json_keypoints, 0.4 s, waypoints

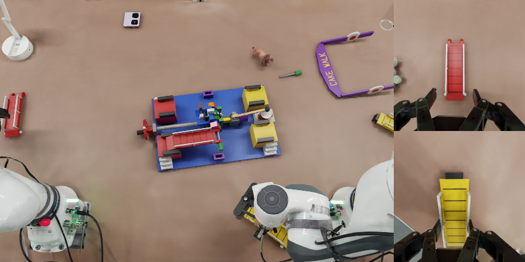R -61 -222 43, -13 -19 -97, 82 -57 0, 53. L 307 766 103, 25 1 -97, 12 -99 2, 72. Camera -94 15 1027, 35 1 -94, 1 -100 -1
{"right": {"points": [-46.0, -199.5, 160.0, -91.2, -201.1, 43.0, -31.5, -242.3, 43.1]}, "left": {"points": [276.2, 764.9, 219.0, 311.9, 719.9, 104.1, 301.1, 811.2, 101.8]}}

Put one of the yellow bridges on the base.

{"right": {"points": [-48.7, -197.3, 148.5, -77.4, -211.7, 31.7, -51.1, -230.2, 32.0]}, "left": {"points": [276.6, 767.0, 214.3, 314.0, 725.2, 98.7, 302.6, 816.3, 98.5]}}
